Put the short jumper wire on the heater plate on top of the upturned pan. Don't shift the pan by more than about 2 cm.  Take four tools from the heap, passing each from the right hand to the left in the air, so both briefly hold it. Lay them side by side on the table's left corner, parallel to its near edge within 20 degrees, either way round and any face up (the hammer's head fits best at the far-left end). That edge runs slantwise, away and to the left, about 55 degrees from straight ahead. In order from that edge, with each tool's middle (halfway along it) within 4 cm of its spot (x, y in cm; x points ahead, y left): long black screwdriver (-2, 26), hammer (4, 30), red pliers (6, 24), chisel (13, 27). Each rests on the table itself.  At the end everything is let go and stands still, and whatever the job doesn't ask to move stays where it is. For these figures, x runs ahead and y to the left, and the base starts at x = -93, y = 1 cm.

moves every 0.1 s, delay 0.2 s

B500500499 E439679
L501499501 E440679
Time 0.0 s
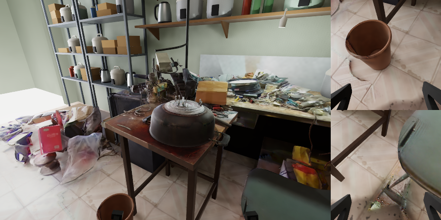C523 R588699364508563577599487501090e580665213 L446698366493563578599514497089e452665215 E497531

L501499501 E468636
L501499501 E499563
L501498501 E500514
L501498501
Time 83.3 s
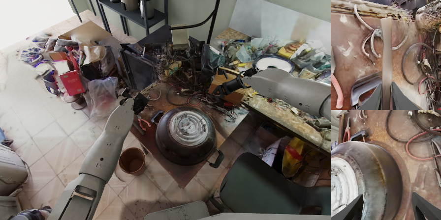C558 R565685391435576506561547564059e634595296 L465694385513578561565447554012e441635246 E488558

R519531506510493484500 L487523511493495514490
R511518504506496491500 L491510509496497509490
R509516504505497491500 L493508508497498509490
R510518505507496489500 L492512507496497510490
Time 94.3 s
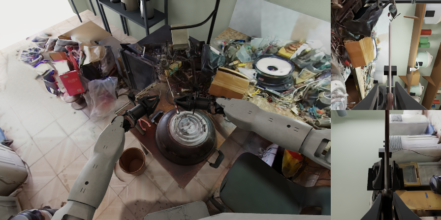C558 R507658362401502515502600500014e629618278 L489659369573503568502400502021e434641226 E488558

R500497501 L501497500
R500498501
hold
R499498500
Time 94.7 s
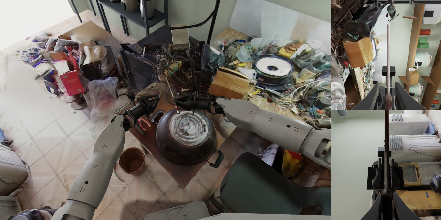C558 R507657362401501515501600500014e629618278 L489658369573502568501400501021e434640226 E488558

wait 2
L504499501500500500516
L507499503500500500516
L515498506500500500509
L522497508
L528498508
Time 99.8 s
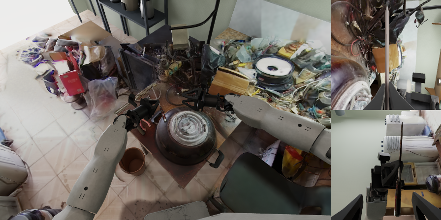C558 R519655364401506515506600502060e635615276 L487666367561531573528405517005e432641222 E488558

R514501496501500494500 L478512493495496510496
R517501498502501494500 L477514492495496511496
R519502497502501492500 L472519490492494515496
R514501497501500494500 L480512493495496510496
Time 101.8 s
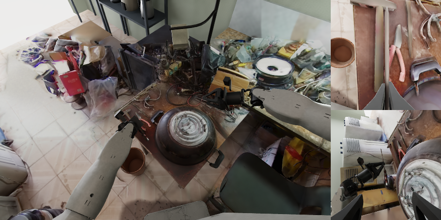C558 R544657362413544522548587512060e655597269 L453705353491585553570468564005e431641221 E488558

R509501499501500497500e503498494 L497508502498498505496e513502505
R508501498501500497500e503499494 L496509502498497505496e515503505
R507503496500500497500 L497512500497497505496
R506505494500500497500 L500511498497498504496
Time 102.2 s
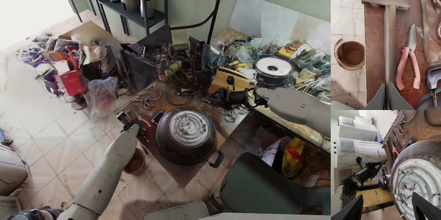C558 R548656363415547524551585514060e657595268 L451709353481585549571477567005e435641223 E488558

R507504496500500497500 L497508499497498504496
R507503497500500497500 L496506502498498504496
R507502498500500497500 L496505503498498504496
R506501498500500497500 L496506502498498504496e514502505
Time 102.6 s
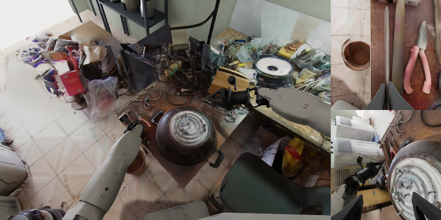C558 R550657362417550524554583514060e658594267 L452714352477586545570483569005e439642225 E488558

R505502498 L498504501499498503496e514503501
R504501498 L502502499
R503501498 L501502497
R502501498 L498502498
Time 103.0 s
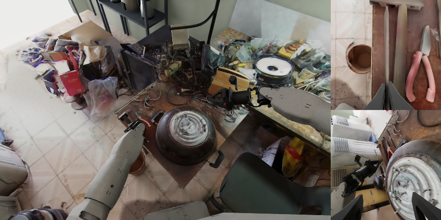C558 R551657361418552524556582514060e659594267 L452715353473586544570486570005e442643227 E488558

R502501499 L497501499
R502502499 L496500499
R502502499 L497500498
hold
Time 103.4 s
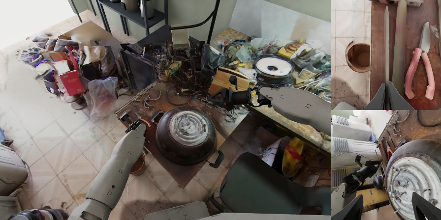C558 R551657361418552524556582514060e659593267 L452715353473586543570486570005e442643226 E488558

hold
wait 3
L500504499
L500509498
L499515497
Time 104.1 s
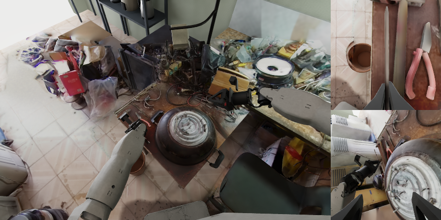C558 R551657361418552524556582514060e659593267 L451715353473586543569487571005e442643226 E488558

L500515499
L503514499e513503499
L505510500e515503499
L508510499
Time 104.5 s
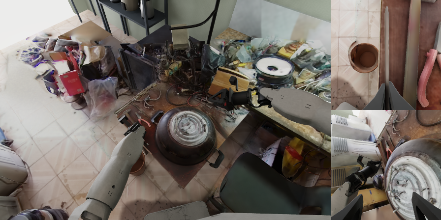C558 R551657361418552524556582514060e659593267 L449721351470586542569489572005e444643226 E488558

L506508500500500498496
L503507501
L504505502
L504503503
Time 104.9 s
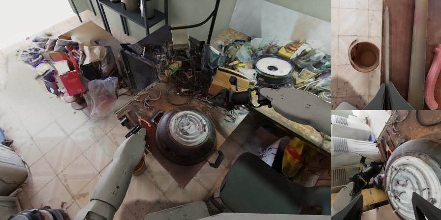C558 R551657361418552524556582514060e659593267 L450725350471587541568489572005e447644226 E488558

L503502504e511501501
L503501504e511501500
L505501502
L505500501
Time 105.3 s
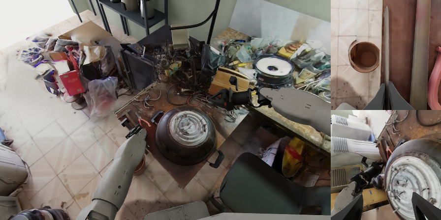C558 R551657361418552524556582514060e659593267 L449726351471586542568488573005e448645226 E488558

L503500501
L503500501
L502499501
L502499501
L502499501
hold
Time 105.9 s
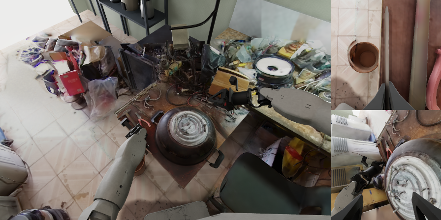C558 R551657361418552524556582514060e659593267 L449726351471586542568488572005e450645226 E488558

hold
hold
L499499499499500501514
L500499499499500500509
L500499499500500500507
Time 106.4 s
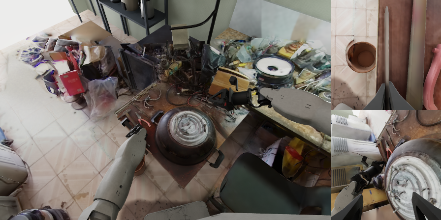C558 R551657361418552524556582514060e659593267 L450726352472586543569486571006e450645226 E488558

hold
hold
hold
L499497499
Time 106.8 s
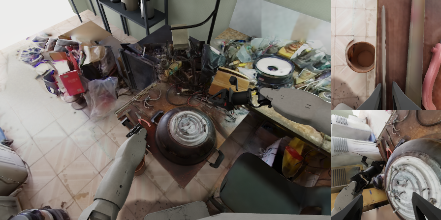C558 R551657361418552524556582514060e659593267 L451726352473586543569486571014e450645226 E488558

L499494499
L500485500
L501475502
L500463506502502499500e503502491
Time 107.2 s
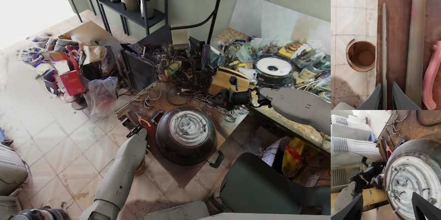C558 R551657361418552524556582514060e659593267 L452725350473587542569487571014e450645225 E488558

L498455508503504498500e504502490
L500450509504506497500
L506448510504508495500
L505447513505509495500
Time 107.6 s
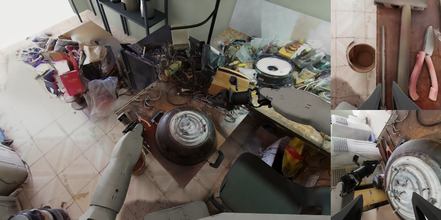C558 R551657361418552524556582514060e659593267 L450709353476586545571484568014e449646222 E488558

L498446515506510495500e498499498
L494452513505508496500e502500499
L499457512506507495500
L512472508504507496500
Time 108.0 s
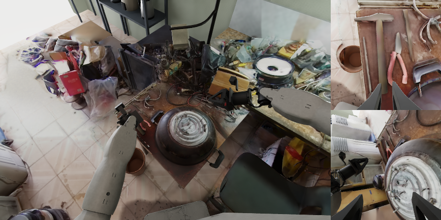C558 R551657361418552524556582514060e659593267 L448689357487585552577476559014e447645221 E488558

L507479507503505497500
L500488505
L499493504
L500494504
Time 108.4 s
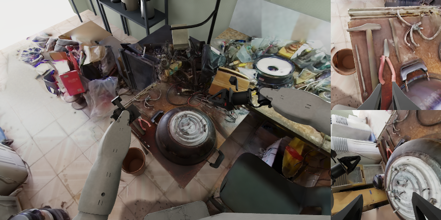C558 R551657361418552524556582514060e659593267 L453683358495584554580471553014e446645221 E488558

L500495504
L500495503
L500497502
L500498501
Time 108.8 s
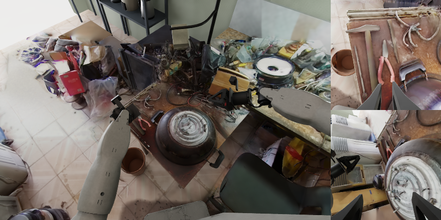C558 R551657361418552524556582514060e659593267 L453682359495583555580470552014e446645222 E488558

hold
hold
hold
hold
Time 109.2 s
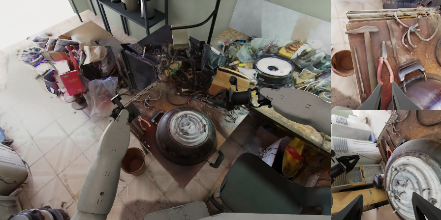C558 R551657361418552524556582514060e659593267 L453682359495583555580470552014e446645222 E488558

hold
hold
hold
hold
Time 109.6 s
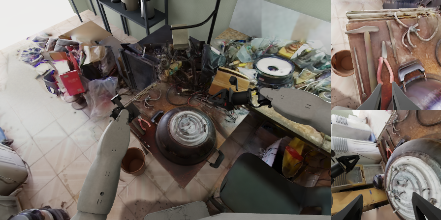C558 R551657361418552524556582514060e659593267 L453682359495583555580470552014e446645222 E488558

hold
hold
hold
hold
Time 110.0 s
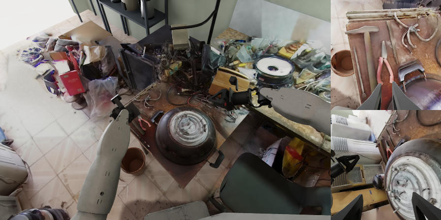C558 R551657361418552524556582514060e659593267 L453682359495583555580470552014e446645222 E488558

done
